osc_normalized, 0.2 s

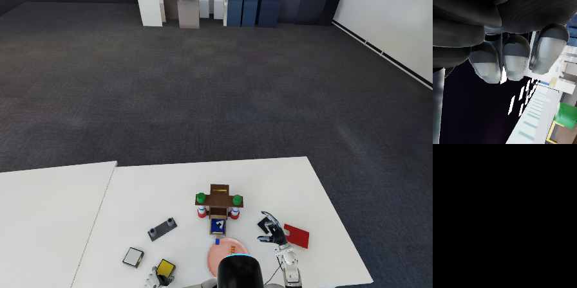R 252 -134 258, 20 98 5, -91 20 -35, 75, tips -23 -49 125, -21 -146 121, -1 -82 78, 13 -84 73, 29 -89 66. L 135 259 27, 60 -31 -74, 44 90 -1, 72, tips 12 43 135, 11 136 134, 20 80 82, 32 83 75, 44 86 63. Camera -127 66 1125, 68 -3 -73, -1 -100 3

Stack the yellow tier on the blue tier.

[0.000, 0.000, 0.000, 0.000, 0.000, 0.000, -0.79, 0.000, 0.000, 0.000, 0.000, 0.000, 0.000, 0.000, 0.000, 0.000, 0.000, 0.000, 0.000, 0.000, 0.000, 0.000, 0.008, 0.013, -0.053, 0.000, 0.000, 0.000, -0.75, 0.000, 0.000, 0.000, 0.000, 0.000, 0.000, 0.000, 0.000, 0.000, 0.000, 0.000, 0.000, 0.000, 0.000, 0.000]
